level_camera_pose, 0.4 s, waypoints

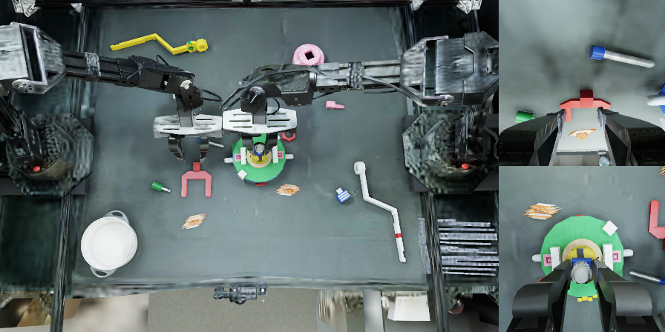R 23 893 256, 1 96 -28, -100 2 0, 21. L -134 951 249, 2 87 -49, 100 -1 2, 33. Camera 990, 0 97 24, 100 0 0
R506723314501596472400502500021 L467738312502587451600499502033

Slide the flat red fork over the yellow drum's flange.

R506723315501596472400501500000 L468739311504587451600496501032
